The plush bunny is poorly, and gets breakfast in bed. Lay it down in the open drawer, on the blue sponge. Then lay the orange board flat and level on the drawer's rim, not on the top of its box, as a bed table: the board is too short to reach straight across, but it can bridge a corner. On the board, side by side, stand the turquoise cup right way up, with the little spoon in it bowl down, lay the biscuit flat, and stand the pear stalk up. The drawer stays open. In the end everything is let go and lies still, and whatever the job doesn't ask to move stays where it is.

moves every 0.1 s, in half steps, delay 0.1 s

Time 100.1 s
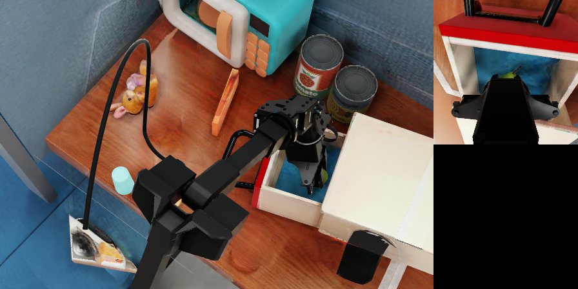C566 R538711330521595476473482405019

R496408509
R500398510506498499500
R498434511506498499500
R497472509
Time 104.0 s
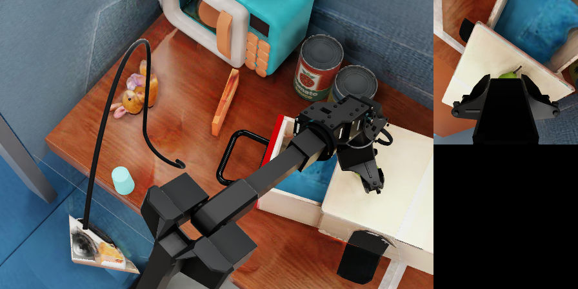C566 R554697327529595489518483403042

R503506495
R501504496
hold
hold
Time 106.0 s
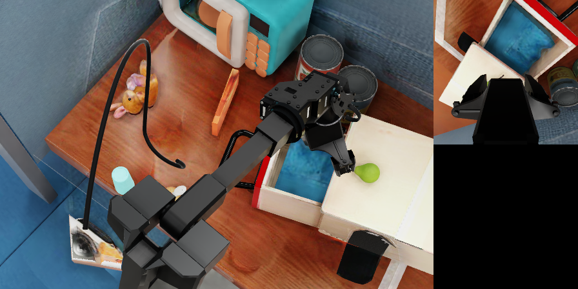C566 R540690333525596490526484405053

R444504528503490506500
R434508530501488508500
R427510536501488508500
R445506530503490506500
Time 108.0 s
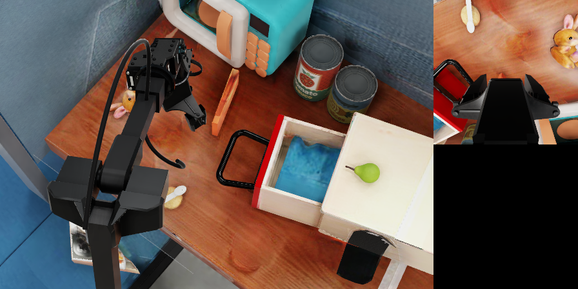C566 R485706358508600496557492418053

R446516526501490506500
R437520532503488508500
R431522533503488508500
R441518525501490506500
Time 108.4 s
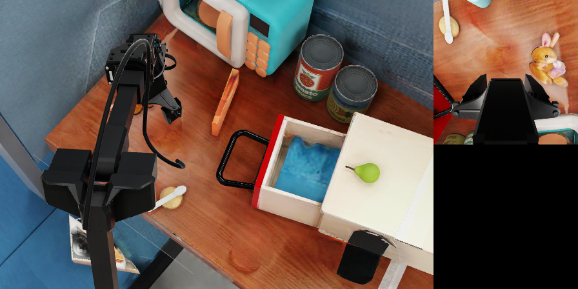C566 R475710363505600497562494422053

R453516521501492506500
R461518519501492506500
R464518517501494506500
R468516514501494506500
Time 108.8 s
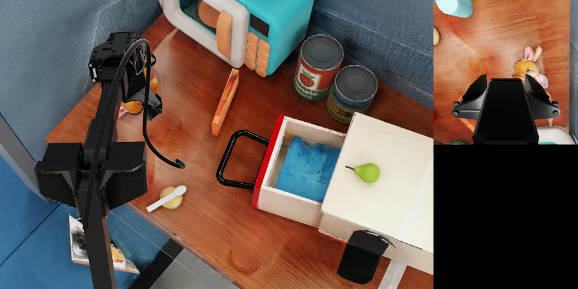C566 R469714366503600497565496424053

R472510513503494504500
R476508513503496504500
R478504512503496504500
R479504510501496504500
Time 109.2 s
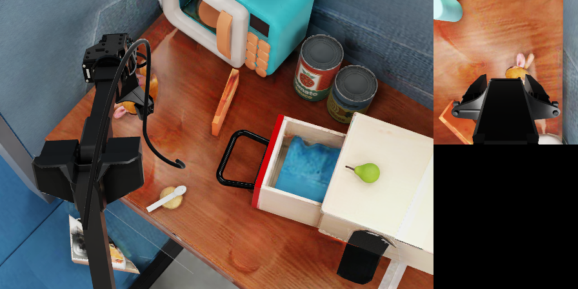C566 R466717367502600497567497426053

R477504510503496504500
R477506510503496504500
R481502509
R487500506
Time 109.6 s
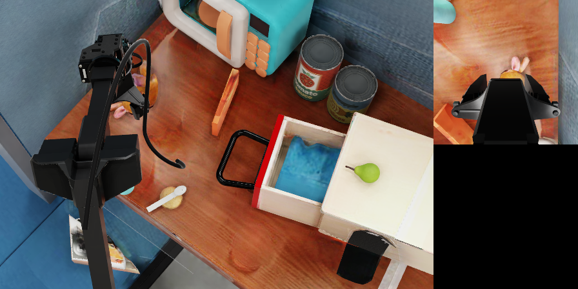C566 R463718368501600497568497427053

R491496506
R491494506
R491496506
R491496506
R492496503
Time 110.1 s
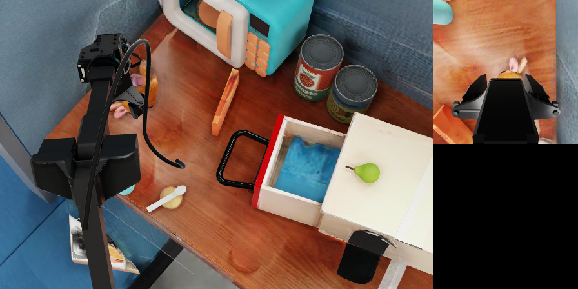C566 R463718368500600498568498427053

R496498503
hold
hold
hold
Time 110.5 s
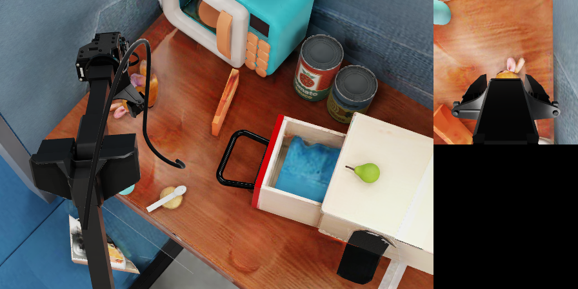C566 R462718369500600498568499427053

R505520503
R508540511
R507546505
R506540497498502498500
R504528497
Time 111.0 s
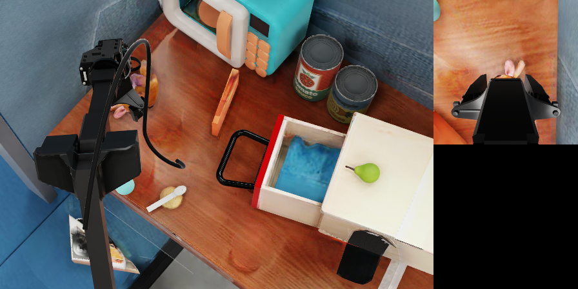C566 R462724370500600499569499427053

R504522497
R504512497498500498460
R504506497498500498460
R504502499500500500460
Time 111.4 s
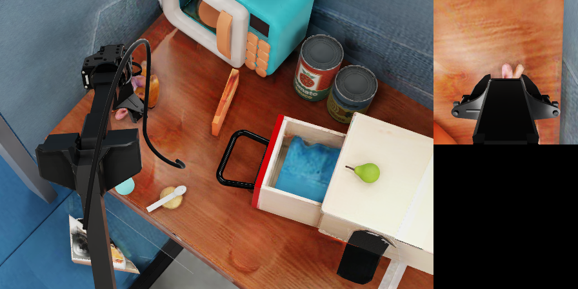C566 R462727370500600498569499427040

R506502497500500500461
R506502497500502498462
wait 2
R502482502
R501462504
R500430502
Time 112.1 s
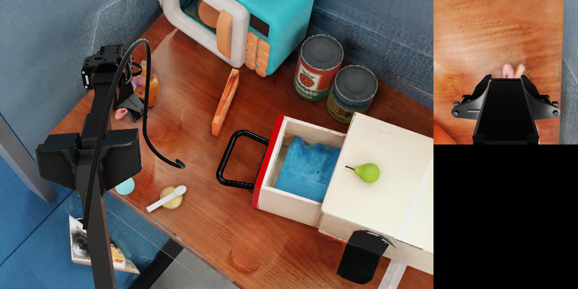C566 R462727370500600498569498427038

R501402504
R501430506
R501470504
R500494500
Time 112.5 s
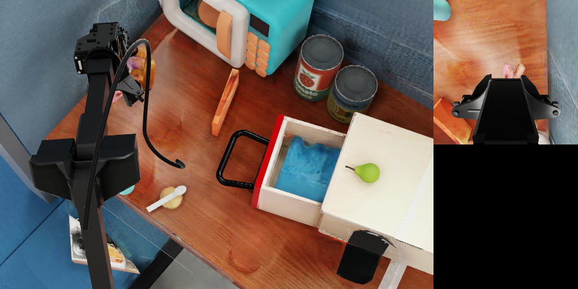C566 R462714371500600499569500427038

hold
R500496498
R500496498
hold
hold
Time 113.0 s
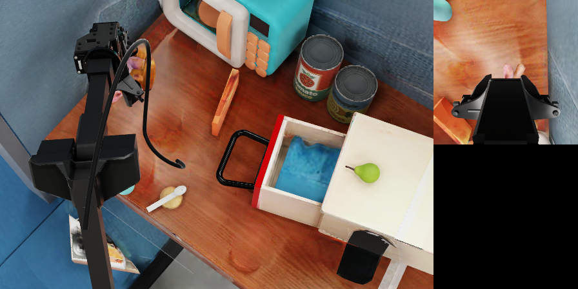C566 R462714370500600499569499427038

hold
R509492494499508504490
R516486489497516507490
R522480488497520509490
R524478487500522510490
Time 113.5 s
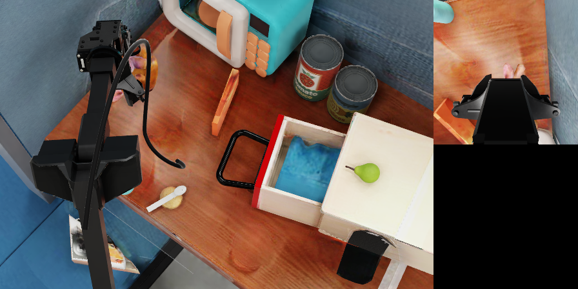C566 R464711370497600498564501423038

R535476477498530513490
R546470471497536515490
R554466472495538517490
R556468472497540517490
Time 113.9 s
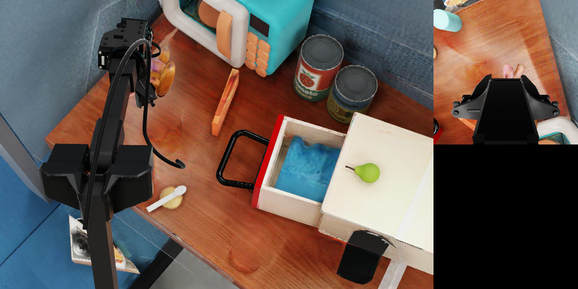C566 R471705366486599498546505411038

R556470472497540515490
R554470472497540515490
R554470472497540517490
R553472470497540517490
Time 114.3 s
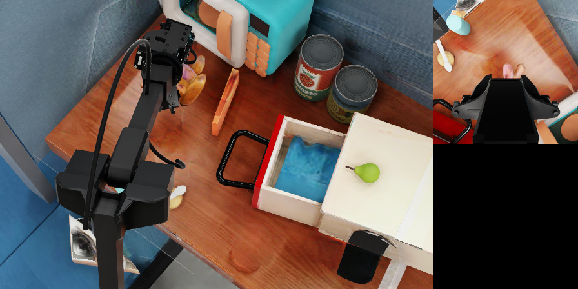C566 R480700361477597501523506403038

R555474470497540517490
R555474470495540517490
R555476470495540517490
R555476470497540515490
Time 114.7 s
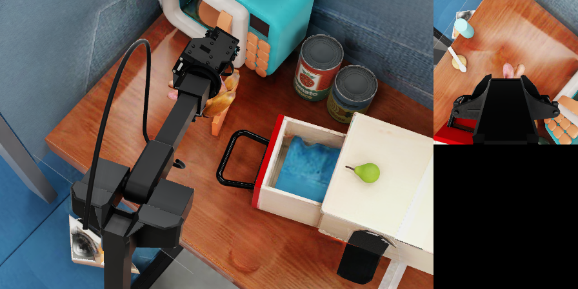C566 R491694356465593507493504400038

R555476468497540515490
R555476468497540517490
R555478470497540517490
R558480471497540517490
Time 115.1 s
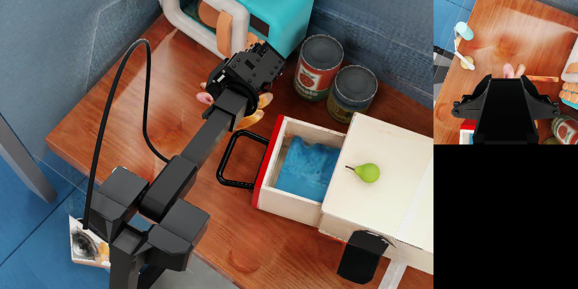C566 R501690350458589514467499406038

R558482471497540517490
R557484469497540517490
R560486471499540514490
R562490471499540514490
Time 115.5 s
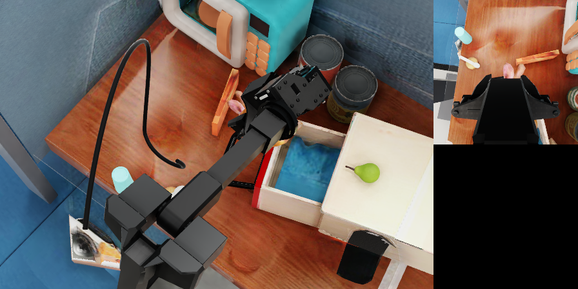C566 R511687344452585524443491418038

R560502471497538517490
R558514471497538517490
R545542478496526509490
R533562482496512501490
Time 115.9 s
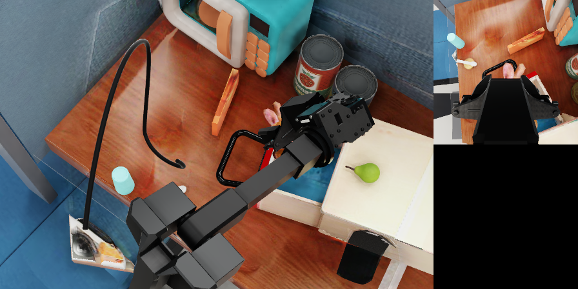C566 R520688340451581533429485432038

R526572487496506499490
R514554489
R522544488488504488490
R530542488481502475490
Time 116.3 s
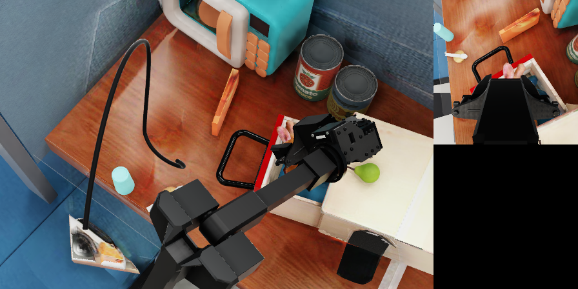C566 R526699337456584532425485435038

R519530492487500482490
R509524496486500480490
R506524497481500471490
R502524500478500469490
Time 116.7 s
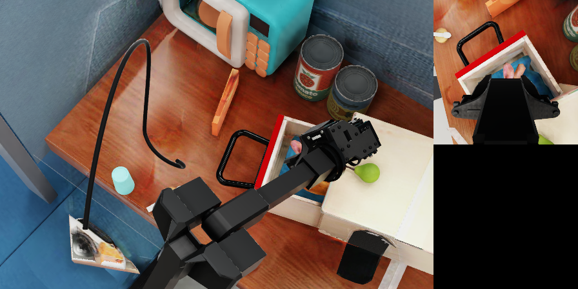C566 R531705335472594521422490438038

R498522500479498473490
R498512502489498482490
R496512503492498487490
R498514498489498486490
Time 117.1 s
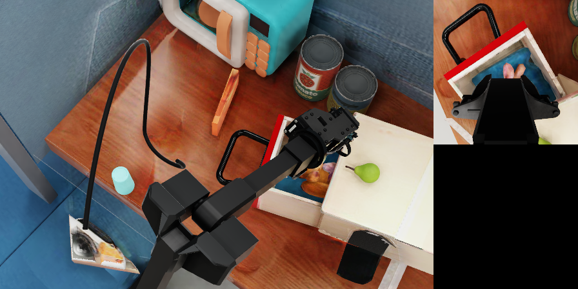C566 R532708335484598510421494439038

R498516500489498484490
R496516501492500487490
R494514501492498489490
R496514499492498489490
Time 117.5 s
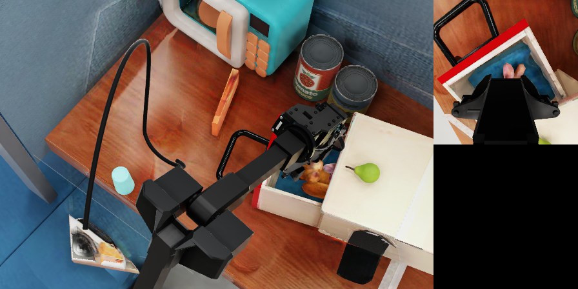C566 R533710334496600503421498439038

R496510501495500493514
R496506501498500498514
R498506498498500500512
R498506498
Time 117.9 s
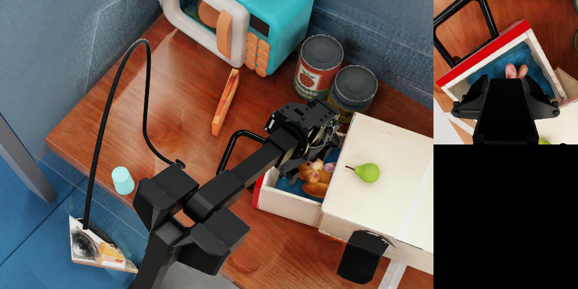C566 R533710334499600501421499439050

R496506499
R498506498
hold
hold
hold
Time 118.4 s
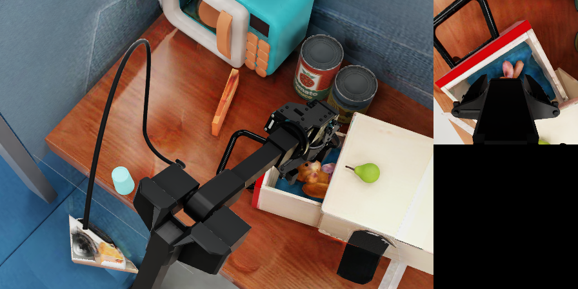C566 R532711334498600500421499439051

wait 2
R500476502
R502454502502500498500
R499428504504506499500
R500402512510510498500
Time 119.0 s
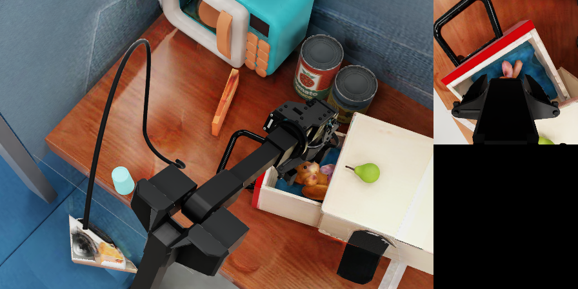C566 R532708334497600499420497440051

R491424530516522499479
R479454542520532500479
R472476548519532503489
R470484550519532503500
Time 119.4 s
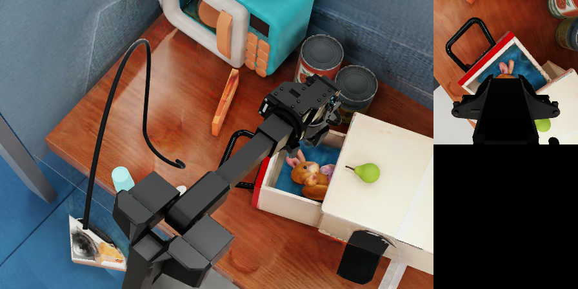C566 R529696338498600507410501456031

R471490552518532501500
R470496550518532501500
R469500550519532503500
R466500549517530503500
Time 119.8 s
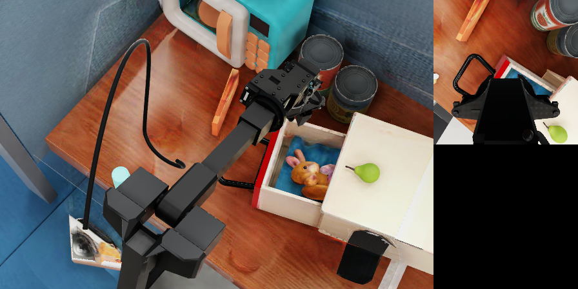C566 R524696348502598519402505481031

R470502548517530503500
R470506548517532503500
R467512551517532503500
R469512552517530503500
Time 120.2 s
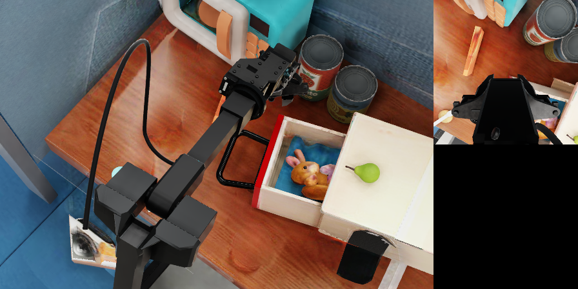C566 R519696358507595530400505508031

R463520555513520502500
R464526559508512501500
R466528559506510501500
R474518545506506499500
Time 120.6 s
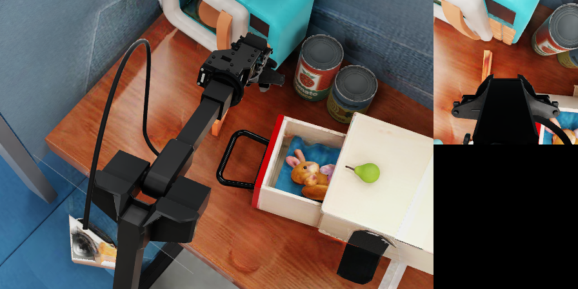C566 R512702369511593535403502526031

R481522532506504499500
R489522528506506501500
R494524523504508501500
R493520519504506499500
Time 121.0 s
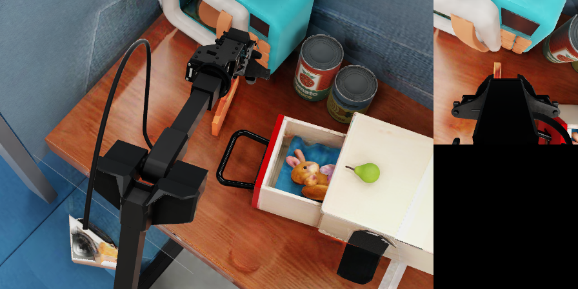C566 R509708374513592537405501531031

R495516515
R495510515502502500500
R499508514
R499506514504502499500
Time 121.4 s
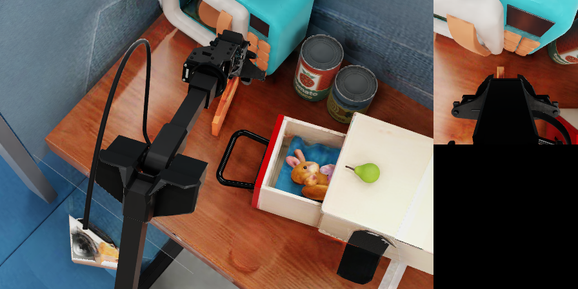C566 R508711376513592537405501533031

R499506514506504499500
R498506513
R497504509
R501498508
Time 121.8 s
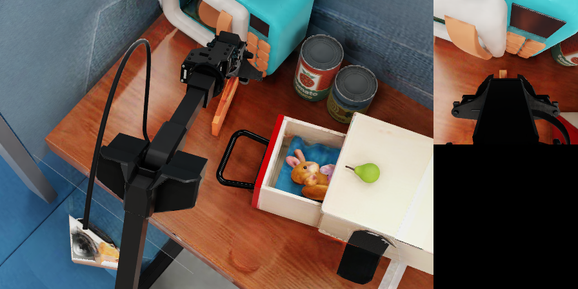C566 R508713378514591538406500534031

R503494506
R503494506
R501494506
R503494506
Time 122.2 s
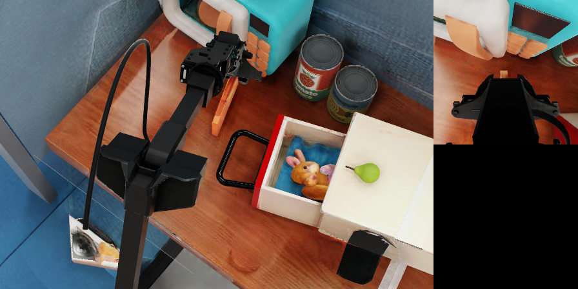C566 R508713378514591539406500534031

R503494504
hold
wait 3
R501514504
R501530508
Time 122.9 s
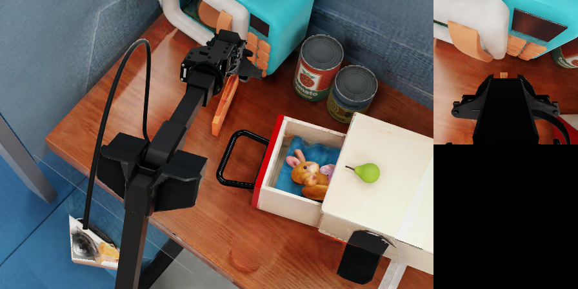C566 R508713379515591539406500534031

R503532508
R503528506
R503520504
R503516504
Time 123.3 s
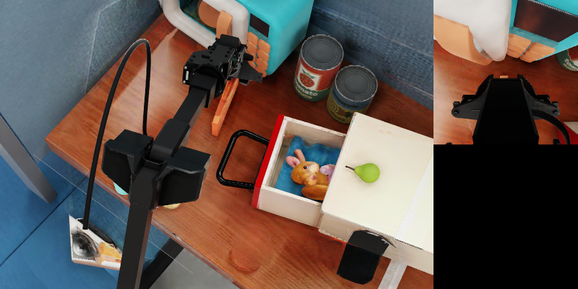C566 R508718380514591539406500534031

R502510502500502500470
R502504500500502500470
R500500500500500500484
R500500500500500500490
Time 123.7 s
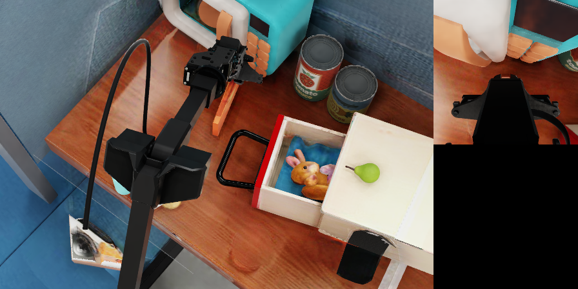C566 R508719380515591539406500535010

R500500500500500500491
R500500500500500500491
R500482500
R500464500
R502432500
R500402502
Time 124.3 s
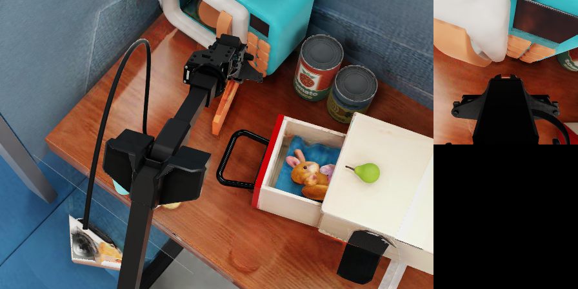C566 R508717380514591538406500535009

R501428504
R501470504
R498494500
hold
